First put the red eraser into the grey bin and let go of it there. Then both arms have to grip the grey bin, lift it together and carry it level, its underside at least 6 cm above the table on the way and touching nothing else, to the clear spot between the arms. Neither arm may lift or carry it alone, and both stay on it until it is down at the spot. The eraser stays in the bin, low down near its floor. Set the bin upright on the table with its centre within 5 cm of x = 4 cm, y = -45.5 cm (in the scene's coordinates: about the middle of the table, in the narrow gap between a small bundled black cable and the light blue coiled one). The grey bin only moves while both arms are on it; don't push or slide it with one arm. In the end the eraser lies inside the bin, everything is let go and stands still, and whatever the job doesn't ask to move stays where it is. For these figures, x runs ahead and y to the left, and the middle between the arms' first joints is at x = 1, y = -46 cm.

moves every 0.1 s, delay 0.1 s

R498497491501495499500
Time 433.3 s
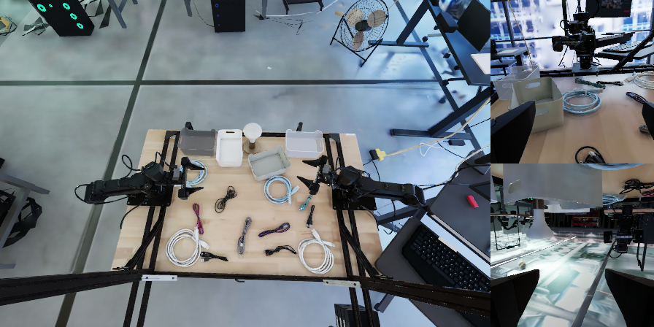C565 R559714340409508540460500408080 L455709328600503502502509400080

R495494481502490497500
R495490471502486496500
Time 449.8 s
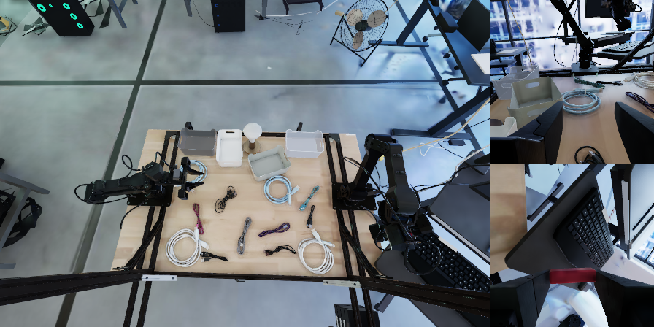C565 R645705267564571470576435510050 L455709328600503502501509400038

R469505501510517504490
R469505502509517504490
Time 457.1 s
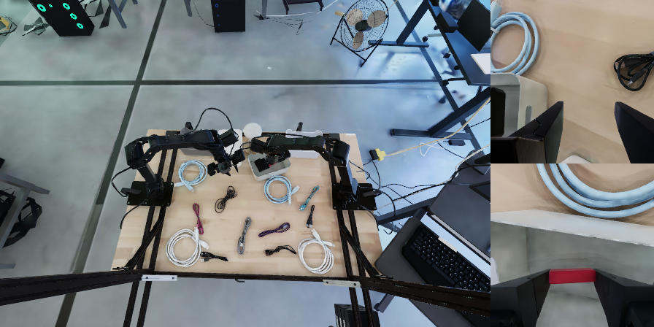C565 R534753365507599515411513457050 L486727340543584468411534469038

R501497500500500500511 L503500501
R500493500 L507500503500500501500
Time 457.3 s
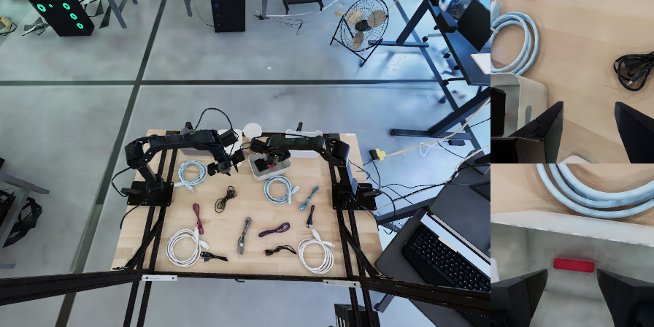C565 R534753365508599515410513458060 L486727340543584468411534469038

R502479500502501502500 L514501506500500502500
R504468500503501504500 L519501508
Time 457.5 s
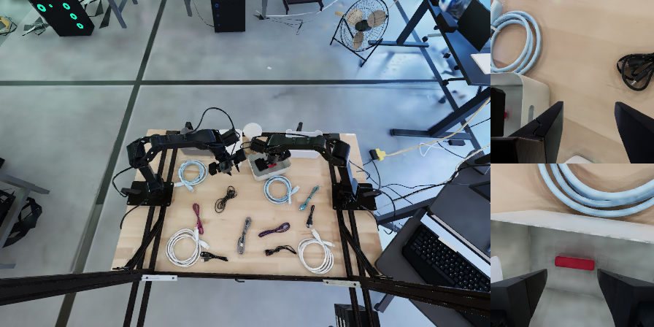C565 R535752365507599515410513458061 L487727340543584467411533469038

R503476500502500503500 L513501507500500502500
R509479499503501503500 L513501506
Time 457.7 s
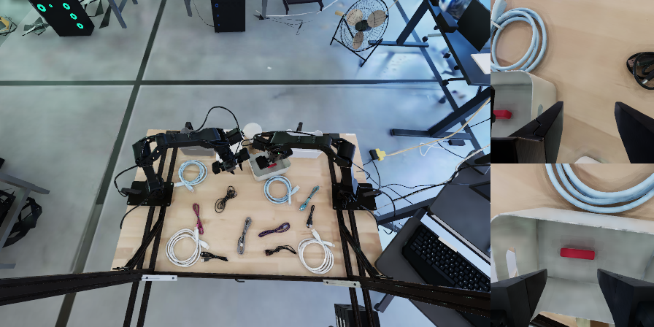C565 R535745365504598517410511458061 L491727342541585467410532469038

R514474499504502505500 L517502508499500503500
R513474500503502505500 L517501507
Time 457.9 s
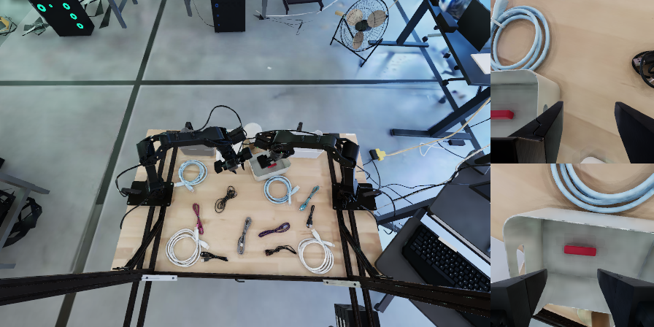C565 R537740364502598519409510459061 L494727343540585467410530469038

R517481500504502505500 L517501508499500503500
R523483500505502506500 L520502509499500504500
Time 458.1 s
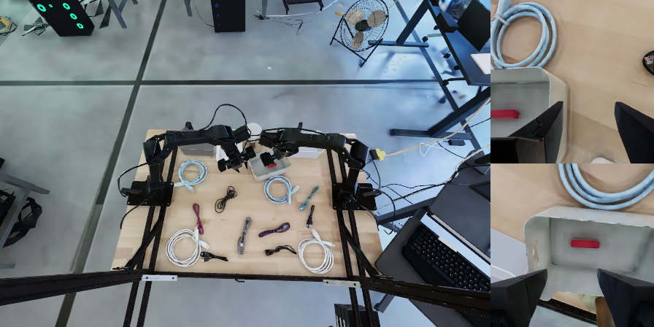C565 R540735364499598522408508461061 L498728345539586466409528469038

R526490501506502507500 L520504509499500505500
R524495503506502508500 L518506507498500505500
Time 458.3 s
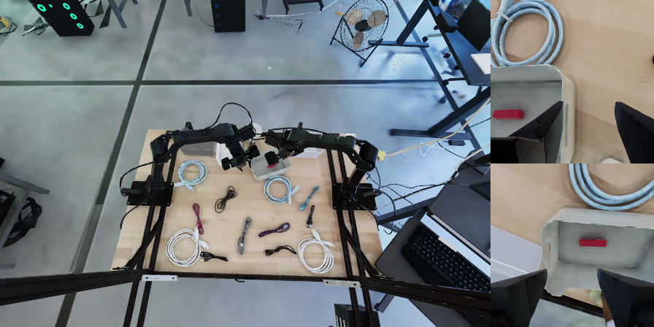C565 R544732364495597525407505462061 L502728347536587465408525469038

R520506504506502508500 L515508505498500506500
R515511504506502508500 L513509504498500507500
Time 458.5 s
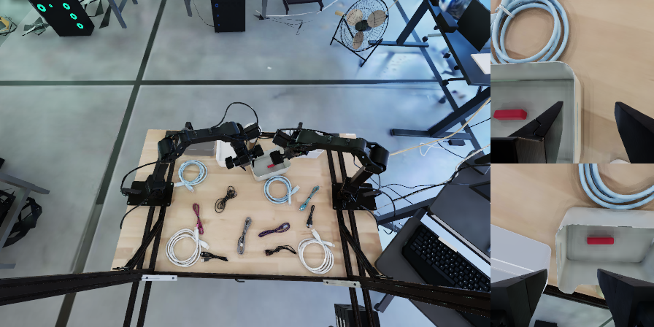C565 R549732365490595530407501464061 L505730348532588464408521469038

R508518505506502507500 L509514501497500508500
R503519505505502506500 L507516500497500507500
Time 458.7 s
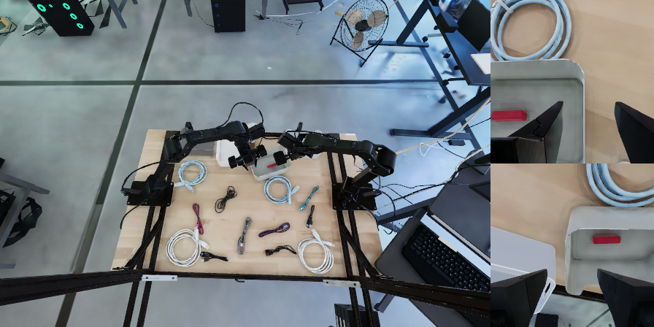C565 R552734366485593534406498465061 L507732348528589463406516469038

R501517505504502505500 L505515500498500505500
R500510503503501504500 L503510500499500503500
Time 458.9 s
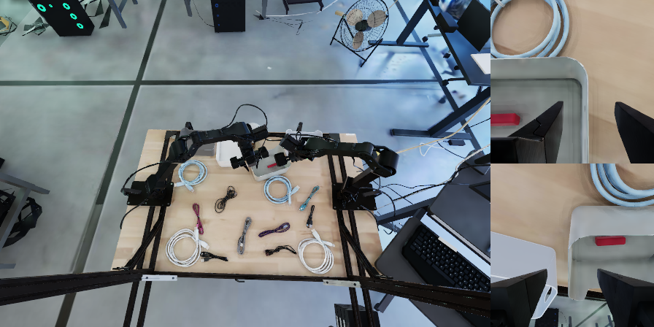C565 R552738367482591537406495466061 L508735348524589461406511468038

R500507502 L501509499
R501507502501500501500 L501509499
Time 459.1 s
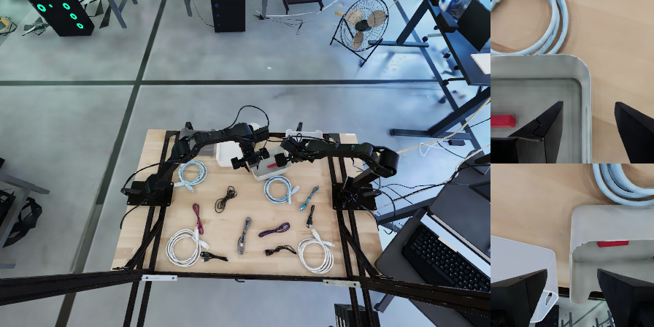C565 R552740368480590539406493467061 L509737348522589460406509468038

R500507502 L501509499
R500506501501501501500 L501507500
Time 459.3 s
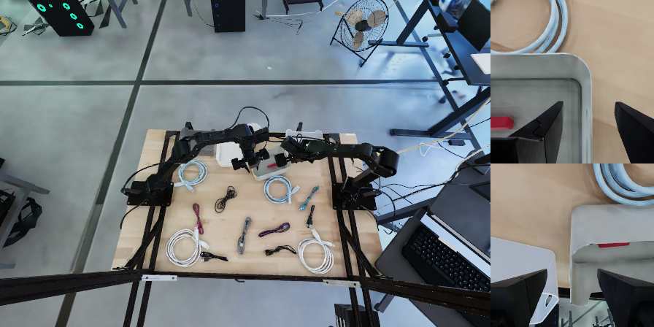C565 R552741368479590539406493467061 L509739348522589460406509468038

R500505501 L501506500
R500505501 L501506500
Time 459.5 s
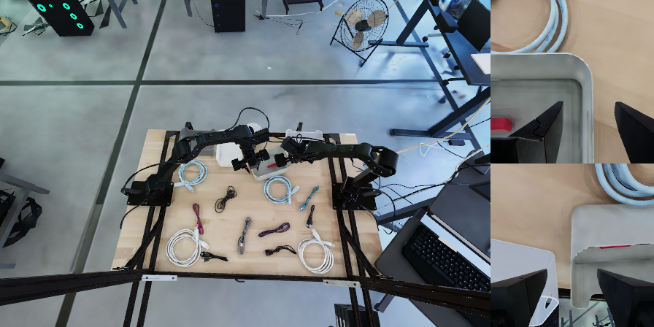C565 R552742368479589540406492467061 L509740348522589460406509468038

R500504502 L501506499
R500504500501500501500 L500506500
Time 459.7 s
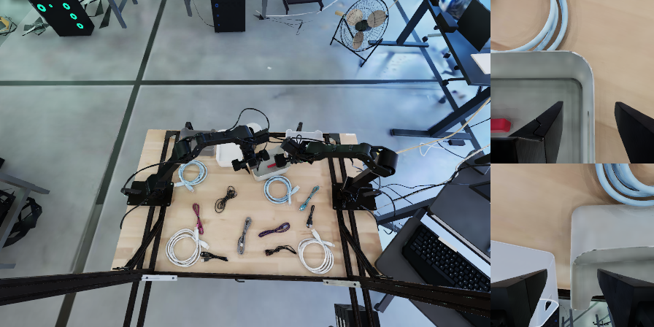C565 R552743368479589540406492467061 L509741348522589460406509468038

R500504500 L500504499
R501502500 L500503499
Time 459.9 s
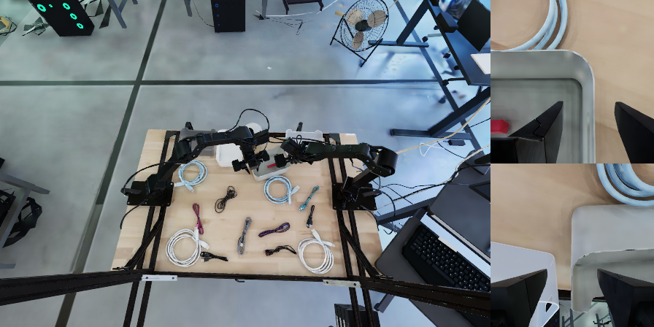C565 R552744369478589541406492468061 L509742348522589460406509468038

R500500500
hold
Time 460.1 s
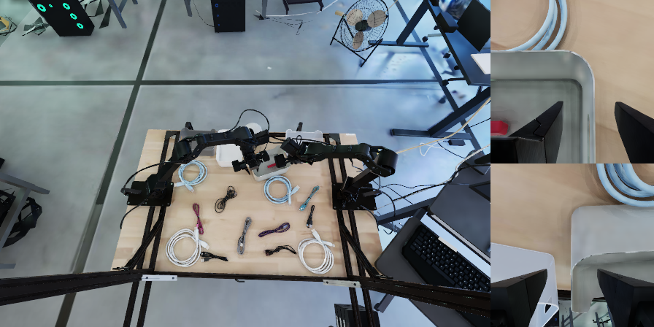C565 R552744369478588541406491467061 L509742347522589460406509468038

hold
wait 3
R501501500500500500460 L499501500500500500462
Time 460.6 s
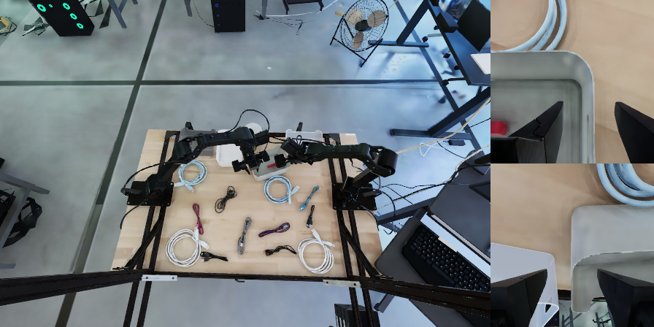C565 R552744369478588541406491468061 L509743347522589460406509468038

R501501500500500500460 L500500500500500500462
R501500501500500500460 L500500500500500500475
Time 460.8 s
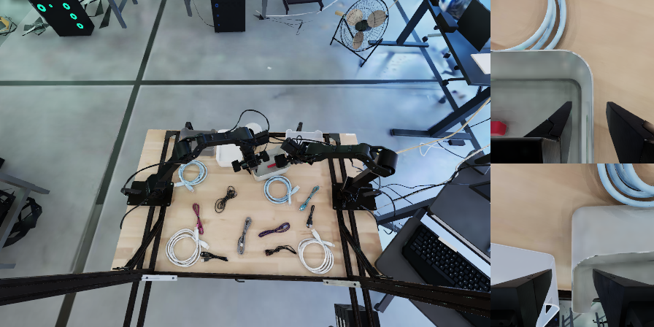C565 R552744369478588541406492468039 L509743347522589460406509468015

R501500501500500500470 L500499500500500500495
R501500500500500500482
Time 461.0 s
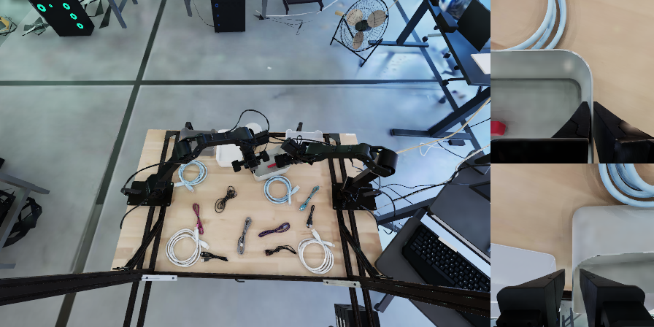C565 R552744369478588541406492468017 L509743347522589460406509468002

hold
hold
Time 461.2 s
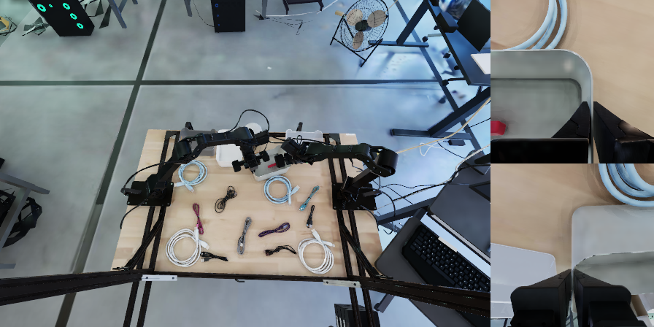C565 R552744369478588541406491468001 L509743347522589460406509468002

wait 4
R500494500 L500493500
R500489500 L499488501
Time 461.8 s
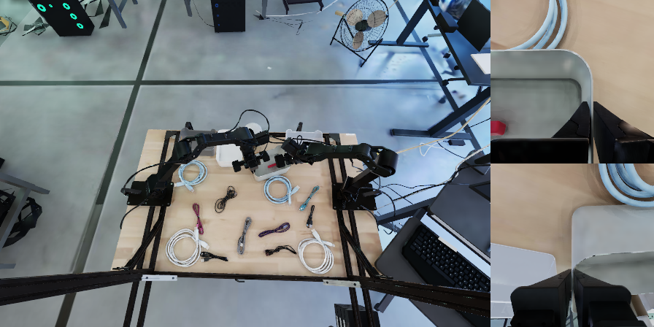C565 R552744369478588541406491468001 L509743347522589461406509468002

R500479501 L499479500
R500474500 L499473500
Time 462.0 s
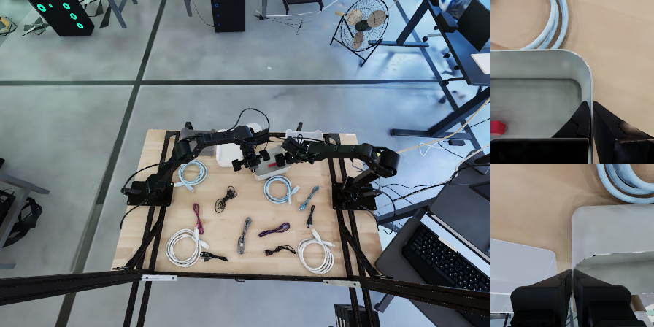C565 R552741369478588541406491468001 L509740347522589460406509468002

R500470500 L499470499
R500471500 L499471500
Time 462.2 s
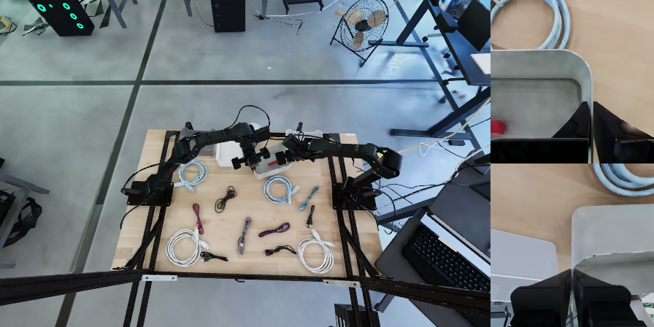C565 R552735369478588541406491468001 L509734348522589461406509468002

R499471499 L498471498
R499471498500499500499 L498472496500499500498
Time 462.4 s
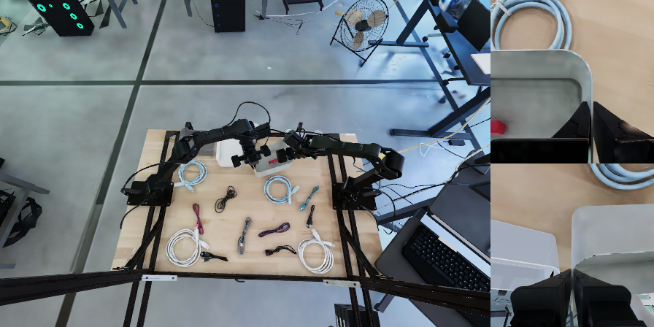C565 R552730369478588541406491468001 L509728347522589461406509468002

R499482499 L499483497
R500494500 L500494498
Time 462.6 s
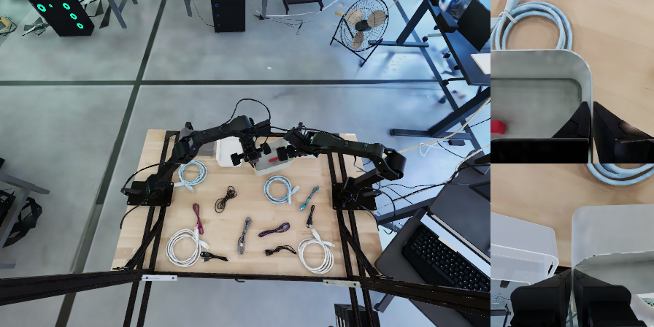C565 R552725368477588541406491467001 L509723347523589461406509467002

hold
hold
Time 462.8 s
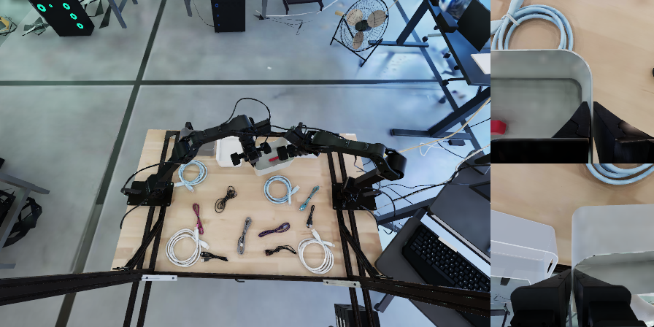C565 R552724368477588541406491467001 L509722347523589461406509467002

hold
R499497498500499500499 L499497496500499500498
R498493496500497500499 L499494492500498500498
R496492495500496500499 L499494490500496500498
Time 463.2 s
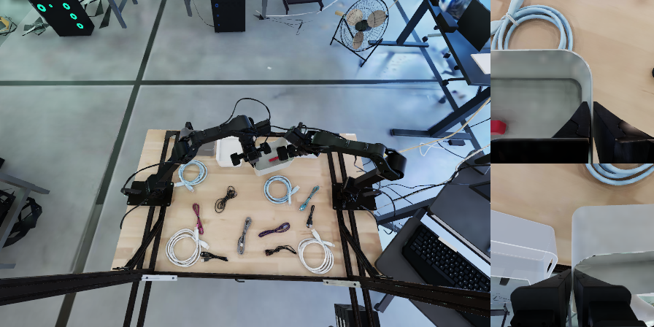C565 R551723368477588541406491466001 L509722346523589461406510466002

R496495495500496500499 L499495488500496500498
R494497494500495500499 L499498486500495500498
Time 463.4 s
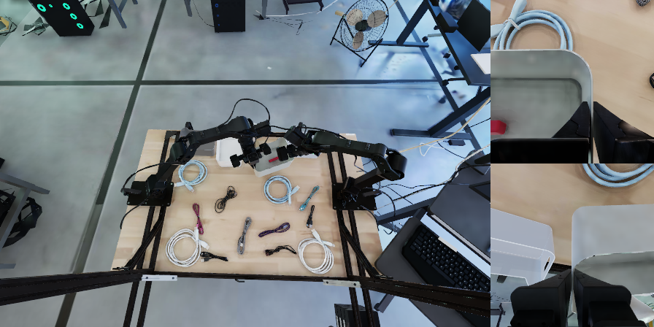C565 R551722367476588540407491463001 L509720344524589462407510464002

R493497493500493500499 L499498484500493500498
R490497493500489500499 L500498479499490499498
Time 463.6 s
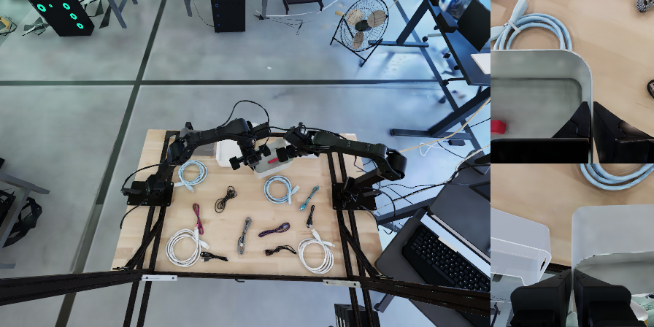C565 R549721366474588539409491460001 L509720341526589463409510460002

R487497493500487501499 L500499475499487499498
R484499492501484500499 L501500471499484500498
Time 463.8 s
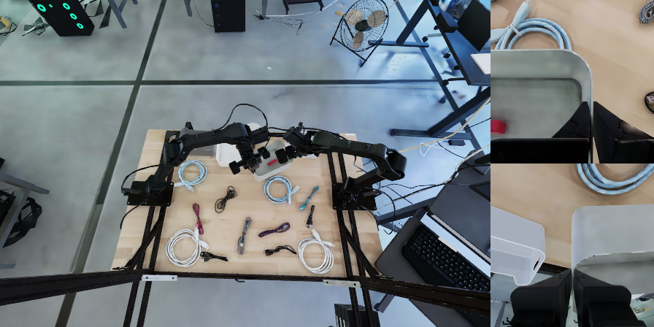C565 R547721364472589536412491453001 L509720337529589465412510453002

R481499492501482500499 L502499469499482500498
R479499493500481501499 L503500470498481500498
